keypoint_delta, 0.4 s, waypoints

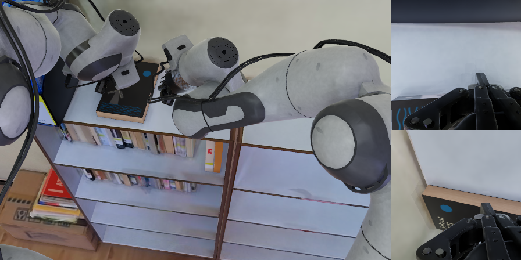R -92 856 700, -43 81 39, -23 32 -92, 0. L -275 894 749, -36 90 25, 23 -18 96, 0. Camera 1210, 0 84 55, 100 0 0

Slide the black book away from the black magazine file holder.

R494508508493499493496496501 L500500500499501496501499504
